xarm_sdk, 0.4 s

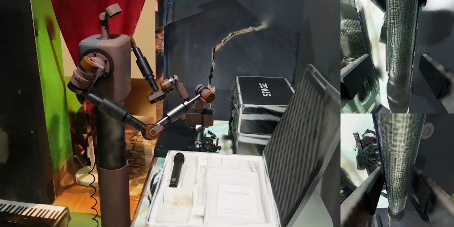R 484 -35 112, 0 33 -94, -100 2 1, 36. L 483 40 125, 44 -1 -90, -90 2 -44, 65. Camera 511 -1839 883, -9 93 -34, 100 10 0
right.set_servo_cartesian([484.1, -34.9, 111.5, 179.6, 19.5, -91.5])
right.set_gripper_position(388)
left.set_servo_cartesian([482.6, 39.7, 125.0, -153.7, -0.1, -91.6])
left.set_gripper_position(712)

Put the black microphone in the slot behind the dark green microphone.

right.set_servo_cartesian([481.9, -59.2, 113.3, 180.0, 20.3, -91.1])
right.set_gripper_position(216)
left.set_servo_cartesian([476.5, 40.2, 136.3, -153.9, 0.1, -91.6])
left.set_gripper_position(713)
